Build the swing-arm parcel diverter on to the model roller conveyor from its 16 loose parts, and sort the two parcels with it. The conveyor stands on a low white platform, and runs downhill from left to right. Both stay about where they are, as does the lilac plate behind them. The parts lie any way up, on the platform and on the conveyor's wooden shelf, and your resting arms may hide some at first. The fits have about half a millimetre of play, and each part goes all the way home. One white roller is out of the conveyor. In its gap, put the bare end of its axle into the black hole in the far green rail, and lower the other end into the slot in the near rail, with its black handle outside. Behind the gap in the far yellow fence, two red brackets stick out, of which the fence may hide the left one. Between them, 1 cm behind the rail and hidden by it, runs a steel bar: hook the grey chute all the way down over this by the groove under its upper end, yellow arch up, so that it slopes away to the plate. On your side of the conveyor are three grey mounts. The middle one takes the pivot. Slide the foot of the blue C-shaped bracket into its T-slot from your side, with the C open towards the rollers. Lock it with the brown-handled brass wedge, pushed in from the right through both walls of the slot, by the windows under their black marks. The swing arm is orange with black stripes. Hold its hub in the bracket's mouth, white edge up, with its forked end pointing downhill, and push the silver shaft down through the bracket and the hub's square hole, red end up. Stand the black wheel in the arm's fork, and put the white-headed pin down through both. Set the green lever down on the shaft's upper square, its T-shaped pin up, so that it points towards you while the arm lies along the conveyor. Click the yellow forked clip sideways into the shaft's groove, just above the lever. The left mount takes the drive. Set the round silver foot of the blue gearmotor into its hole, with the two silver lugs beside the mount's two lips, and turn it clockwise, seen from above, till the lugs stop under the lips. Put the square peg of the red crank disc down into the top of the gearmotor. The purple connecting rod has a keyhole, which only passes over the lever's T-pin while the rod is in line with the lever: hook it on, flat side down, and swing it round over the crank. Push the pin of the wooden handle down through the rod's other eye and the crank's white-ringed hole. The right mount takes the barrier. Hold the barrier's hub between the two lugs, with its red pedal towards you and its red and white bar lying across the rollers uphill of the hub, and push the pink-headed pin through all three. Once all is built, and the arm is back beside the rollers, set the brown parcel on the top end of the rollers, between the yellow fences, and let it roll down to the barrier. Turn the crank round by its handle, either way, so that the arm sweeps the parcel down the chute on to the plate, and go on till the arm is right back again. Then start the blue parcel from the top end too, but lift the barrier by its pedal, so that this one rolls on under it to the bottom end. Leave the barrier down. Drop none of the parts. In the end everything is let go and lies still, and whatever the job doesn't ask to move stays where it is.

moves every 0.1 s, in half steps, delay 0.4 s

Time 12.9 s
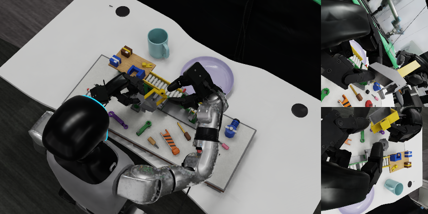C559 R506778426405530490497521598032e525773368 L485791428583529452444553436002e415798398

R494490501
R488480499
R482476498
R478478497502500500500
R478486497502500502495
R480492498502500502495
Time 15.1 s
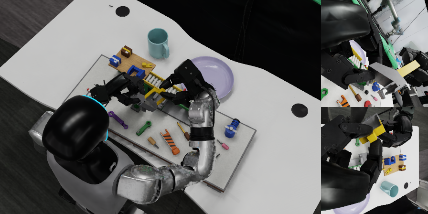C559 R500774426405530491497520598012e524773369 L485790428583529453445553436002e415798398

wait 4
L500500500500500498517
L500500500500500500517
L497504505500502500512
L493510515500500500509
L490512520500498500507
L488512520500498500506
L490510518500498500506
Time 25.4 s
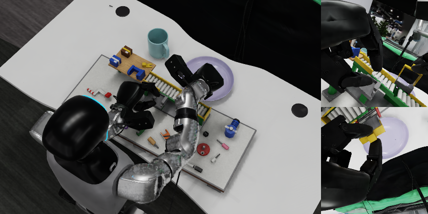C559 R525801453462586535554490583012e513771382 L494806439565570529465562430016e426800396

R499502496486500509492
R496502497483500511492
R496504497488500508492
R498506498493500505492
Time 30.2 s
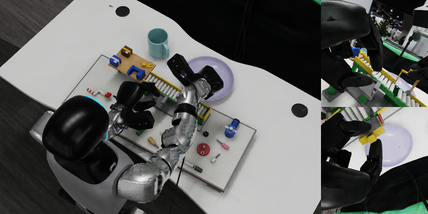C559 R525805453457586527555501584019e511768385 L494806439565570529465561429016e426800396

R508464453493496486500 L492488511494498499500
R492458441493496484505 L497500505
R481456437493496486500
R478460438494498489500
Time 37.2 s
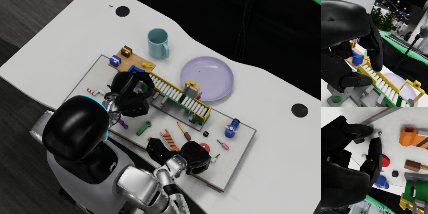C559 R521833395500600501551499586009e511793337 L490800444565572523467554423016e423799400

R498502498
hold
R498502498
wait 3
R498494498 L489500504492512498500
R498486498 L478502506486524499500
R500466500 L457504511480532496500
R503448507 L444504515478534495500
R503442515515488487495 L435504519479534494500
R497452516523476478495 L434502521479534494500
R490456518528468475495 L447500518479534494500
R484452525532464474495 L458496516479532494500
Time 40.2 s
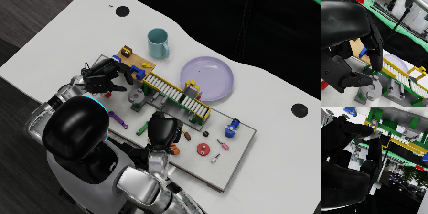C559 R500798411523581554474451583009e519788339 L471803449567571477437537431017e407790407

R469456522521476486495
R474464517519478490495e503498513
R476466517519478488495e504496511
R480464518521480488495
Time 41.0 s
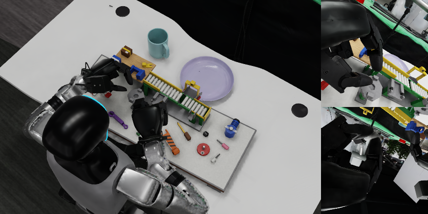C559 R490787418517565574444445562009e521786345 L471803449567571477437537431017e407790407

R492474511519484490495
R494476509514488493495
R494478509519482490495
R494476509524474485495
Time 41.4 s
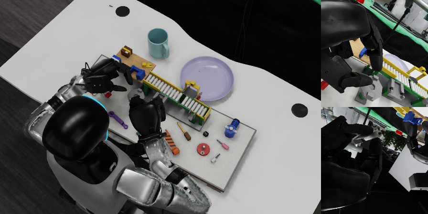C559 R488784420513559580435444552009e523784347 L471803449567571477437537431017e407790407

R496480507519480488495
R497484505513488495495
R499484504510496500495
R501484504508498500495
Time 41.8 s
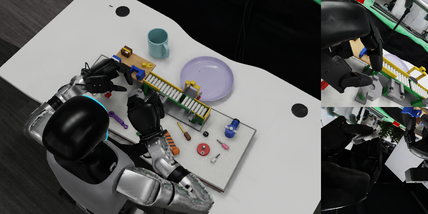C559 R487783421508551586426446540009e524782348 L471803449567571477437537431017e407790407

R501484504506498499495
R501484504506498499495
R502488502
R502492502
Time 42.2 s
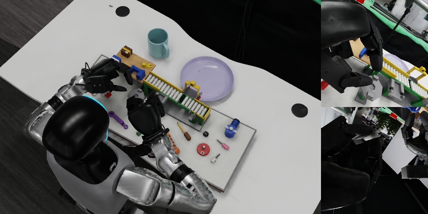C559 R487783421505549587423446535009e525781348 L471803449567571477437537431017e407790407

R500496500
hold
hold
hold
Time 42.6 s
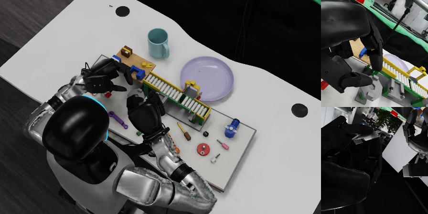C559 R487781421505547588423446533009e526781348 L471803449567571477437537431017e407790407

L502486498500512510500
L505472495502526521500
L510446490502532529500
L514430481500534531500
L519414475500532531505
L520410472498532530505
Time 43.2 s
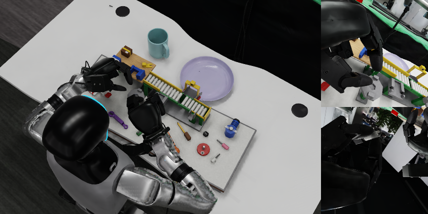C559 R487781421505547588423446533009e526781348 L471802449563573475433534434017e407789409

L523410468497532532506
L523412468497530532506
L525422468497530532506
L525430468495528534505
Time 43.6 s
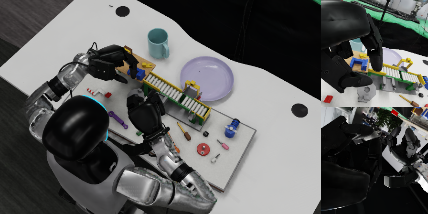C559 R487781421505547588423446533009e526781348 L474787446542584465415522452017e409780420

L527444469495528534506
L529454469495530534506
L529468471497530534506
L529476471499530535506
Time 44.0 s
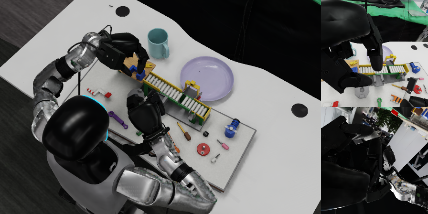C559 R487781421505547588423446533009e526781348 L480768439514591460403504474018e420765430

L528488473499530533506
L527496477501528533506
L525506481502528531506
L524512483504530531506
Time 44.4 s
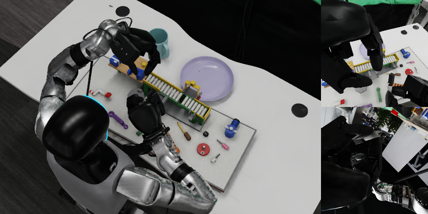C559 R487781421505547588423446533009e526781348 L485760432487591460401484496019e432755433

L519518488502528529505
L513518495503524525505
L508516500504518521505
L506508501503510513505
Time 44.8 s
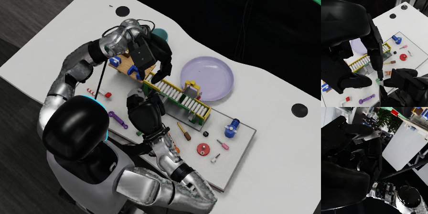C559 R487781421505547588423446533009e526781348 L490761427462586465408465516020e443749431

L504508501504508509505e512482492
L504508501504510509505e512480492
L504510499502512511505
L506512501500512510505
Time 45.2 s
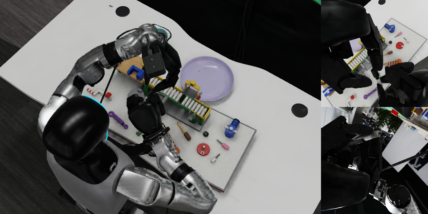C559 R487781421505547588423446533009e526781348 L492765425446580472416453528021e450748429

L504508501500510508505
L504500501501506504505
L502494502502500502505
L504492501502500500505
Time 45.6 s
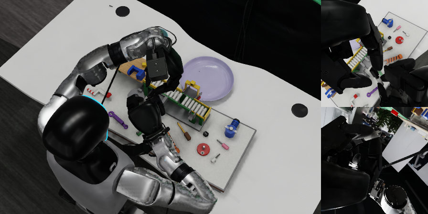C559 R487781421505547588423446533009e526781348 L492768425439576477422447533021e452747427

L504492501
L504492501
L502494500
hold
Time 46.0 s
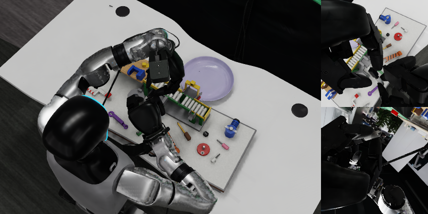C559 R487781421505547588423446533009e526781348 L492769425437574479424445535021e454747426

hold
hold
hold
L504510501500498498500
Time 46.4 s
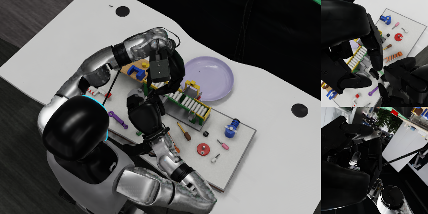C559 R487781421505547588423446533009e526781348 L492768425437575479424445535021e454746426

L509520504502498498500
L509518504
L505520505
L501520506504496499500
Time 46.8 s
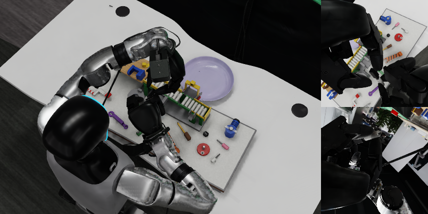C559 R487781421505547588423446533009e526781348 L493768425437575479424446535021e455746426

L499518504
L498518502
L496518501
L495514503
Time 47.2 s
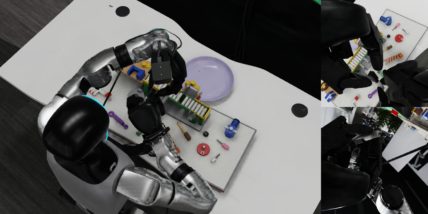C559 R487781421505547588423446533009e526781348 L494771425438576479423446534021e455747426

L495512503e491496506
L494512501e489496506
L494508499500500500493
L501504496498500500493
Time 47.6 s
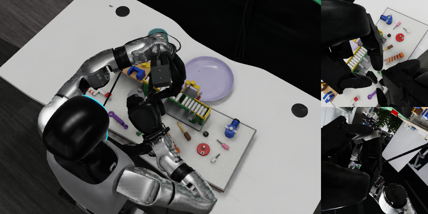C559 R487781421505547588423446533009e526781348 L493773425438576480423446533021e453749427

hold
hold
hold
hold
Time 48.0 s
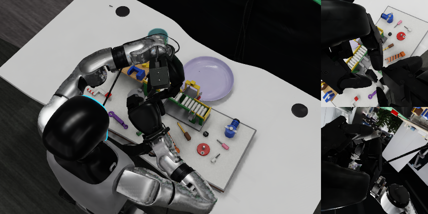C559 R487781421505547588423446533009e526781348 L492774425438576481423445533021e452748427

hold
L500502500500500500483
L500502500500500500483
L500502500500500498491
R496498501 L500500500500500498493
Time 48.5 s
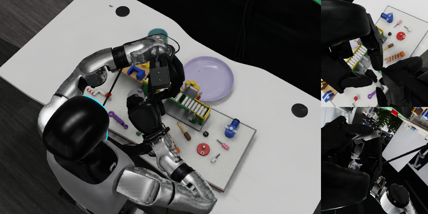C559 R487781421505547588423446533009e526781348 L493774425438576480423445532019e452748427

R498498502 L500500500500500498493
L502500500500500500493
hold
hold
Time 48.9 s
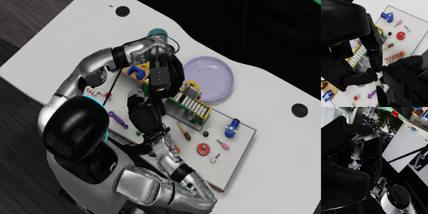C559 R487781421505547588423446534009e526780348 L492775425438576480423445532011e452748427

hold
hold
R498498500502500500520
R500498500502500500520
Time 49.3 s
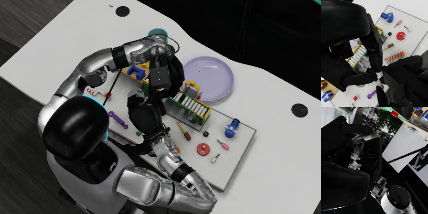C559 R487781421506547588423446534009e526781348 L492775425438576480423446532011e452749427

R500498500500500500514
R502500500500502500510
R504502501498502500508
R504502501498502500506
R504502499500502500505
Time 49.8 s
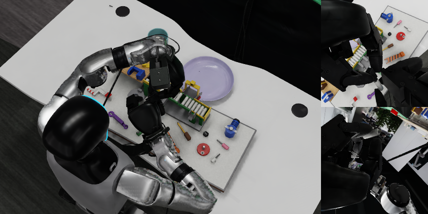C559 R486781421504546589423445532016e526781348 L493775425438576480423446533010e452749427

R502502498500502500505
R502500500500502500505
R500496492500500500505
R499492485500500500505
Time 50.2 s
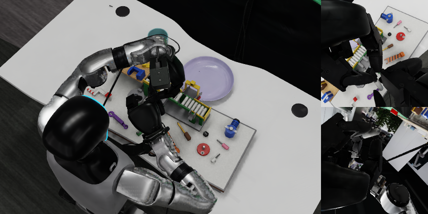C559 R487781422504546588423445532018e526781348 L493775425438576480423446533010e452749427

R498490479500500500505
R498490481
R497490483
R497492485
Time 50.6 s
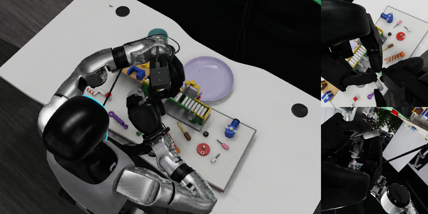C559 R487780420505547588423445533019e526780347 L493775425438576480423446533010e452749427

R499492485
R499492484
R499494487
R497498493
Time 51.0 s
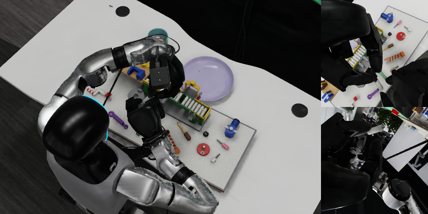C559 R487779417505547588423446533019e527779345 L493775425438576480423446532010e452749427

hold
hold
hold
R516494491
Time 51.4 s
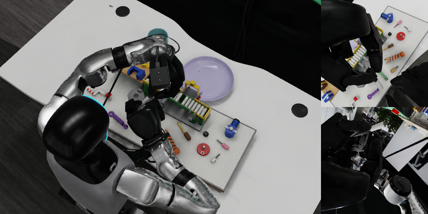C559 R486777415505546588423445533019e527778343 L493775425438576480423446532010e452749427

R534484483
R550476476494500507500
R552472474489502514500
R559472474479504522500 L498498502515504497493
R565472475473504529500 L495496503531506496493
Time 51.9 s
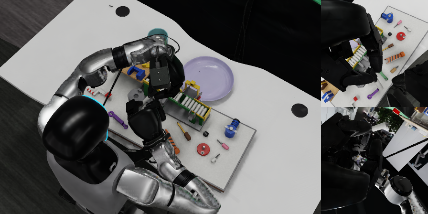C559 R490776414507546588422447533019e528774341 L493775425438576480423446532010e452748427

R544480485483502523500 L498498500527506498493
R545482489482504527500 L496498499527508498493
R562486488478508528500 L493494505532510494493
R578490490469510530500 L490490508540516494493
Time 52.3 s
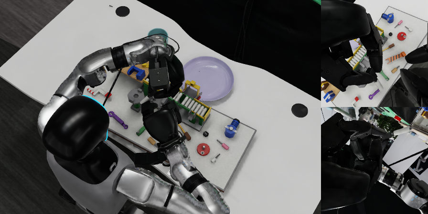C559 R499772410506554584426445540019e531762333 L492774426439577484422445531010e451748428

R575490495470510535500 L488488508542518495493
R569498504472510535500 L488488510540520494493
R565508510471512533500 L487488512538522494493
R556516518471512533500 L489490512536524495493
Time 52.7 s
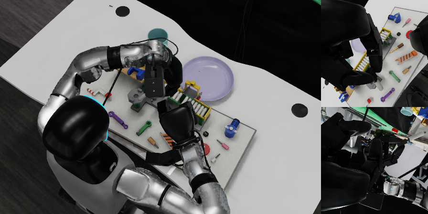C559 R510770406498568573437442552019e529749328 L491772427441580507423441523010e448745429

R549522520469512530500 L491490514535526497493
R540528525469512530500 L493492515535530497493
R533534527469514530500 L495494515535530497493
R522534529474512525500e509546535 L497498514533532499493
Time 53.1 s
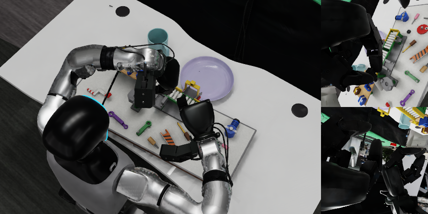C559 R519772408487579560451442565019e530749330 L488770429446577534424438519010e444742430

R520534531479512520500e507544534 L501500515531534498493
R520514521492510511500 L503504515531534500493
R520498510499508504500 L505508515528534502493
R516490503 L510514512528536504493
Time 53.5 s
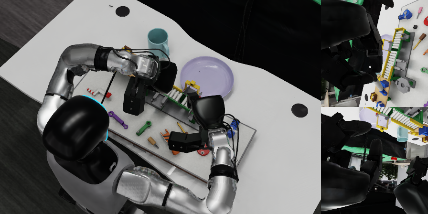C559 R522779412475586544464449578019e532756335 L486769431455568558427435520010e442740430

R511490504 L512518513526536503493
R509488504 L516526512525538505493
R509488504 L518532512523538507493
R507488504 L522538513523538509493
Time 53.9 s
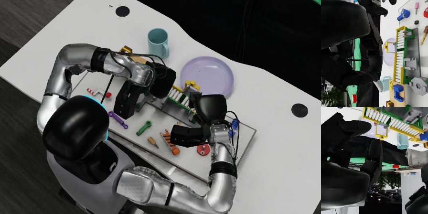C559 R523783415472587541468452582019e532761338 L487769434470555578432431523010e440740431

R505490503 L525542509520538510493
R504494501 L527546510520538512493
L529550510519536514493
L531556509519536516493
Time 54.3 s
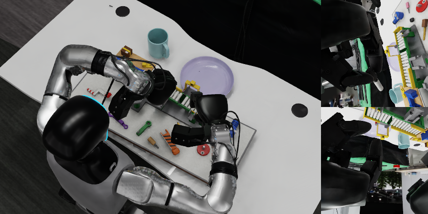C559 R524782415472587542469451581019e532761338 L490773436488542590440425527010e441741431

L531558509519536516493
L530560511519536518493
L531562509517536518493
L529566508516536520493
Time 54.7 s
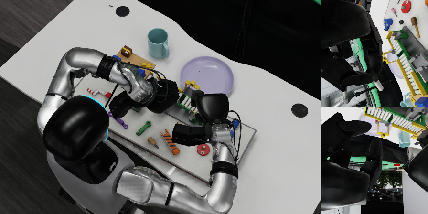C559 R525781415472586542469450581019e532760338 L495780436506532595452418531010e444744431

L529566508516534522493
L527566508517534524493
L523560509515530524493
L512544511513520517493
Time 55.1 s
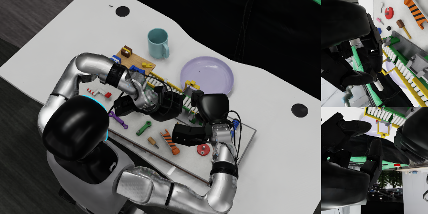C559 R525781415472586542469450581019e532760338 L502792437528523593471410532010e450748428

L508538510511518515493
L507536508509518514493
L507534504509516514493
L505528505508512512493
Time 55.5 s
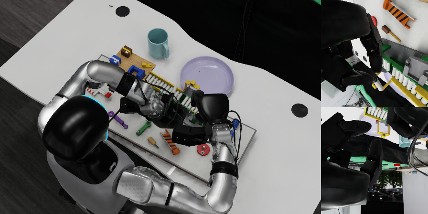C559 R525781415472586542469450581019e532760338 L507801437543520588488405527010e455751425

L503526505506512511493
L501526506505512513493
L501524504507512514493
L501522504507512514493
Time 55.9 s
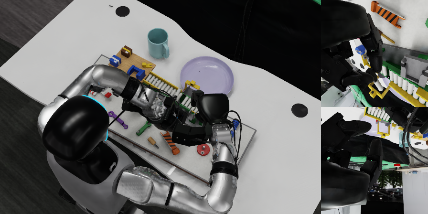C559 R525781415472586542469450581020e532760338 L508805437550519585497403524010e458753424

L499522506508512512493
L498514508507508508493
L499508506505504503493e508496493
L499506504e505496495
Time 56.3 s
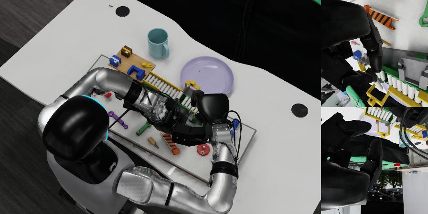C559 R525781415472586542469450581020e532760338 L509808437555521581506402521010e460754422

L497508504
L495508503
L495506503
L496506501
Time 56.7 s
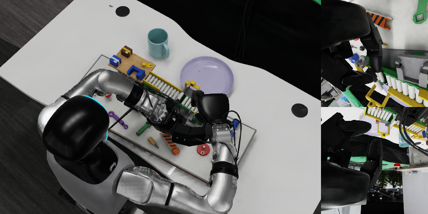C559 R525781415472586542469450581020e532760338 L510810437558520579510402517010e461754421

L498504502
hold
hold
hold
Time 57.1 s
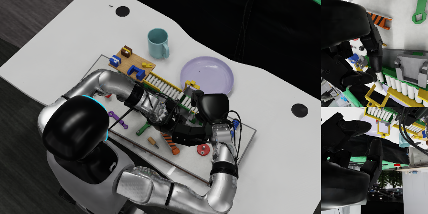C559 R525781415472586542469450581020e532760338 L509810438558520579510402517010e461754420

hold
L502502498495506505493
L505504497492512511493
L504500499494512507493
L505496503500506502493
L503500505
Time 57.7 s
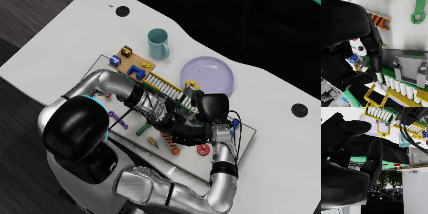C559 R525781415472586542469450581020e532760338 L509811438558522579511402518010e461754420

L503502505
L503506505
L502510502e508496491
L502510502e510496490
